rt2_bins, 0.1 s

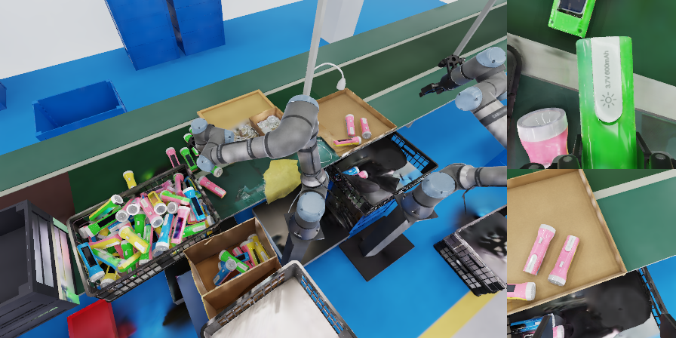R 378 -367 415, 47 -1 -88, 1 -100 2, 87. L 388 733 85, 0 -1 -100, 63 -77 0, 42. Camera -461 643 1186, 58 -11 -81, -18 -98 0

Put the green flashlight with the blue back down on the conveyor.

0 128 128 128 128 128 128 1 136 141 137 128 128 126 249
